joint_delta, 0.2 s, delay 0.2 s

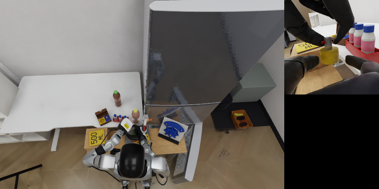R joints 7 -17 43 9 5 -4 -18, 290 67 47, 24 97 -7, 96 -25 -13, 49, tips -18 91 192, -20 154 199, -18 100 111, -38 101 108, -57 105 101. L joints -5 47 -40 -36 83 11 -42, 297 95 75, 20 12 -97, 82 -56 10, 15, tips 10 104 188, 11 136 192, 12 102 112, 31 108 109, 50 113 101. Camera -126 -32 1278, 53 0 -85, 4 -100 2

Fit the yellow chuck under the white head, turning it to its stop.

R484527510515499518497509t500501500i500499500m500500500l500500500 L500500500500500500500485t500500500i500500500l500500500
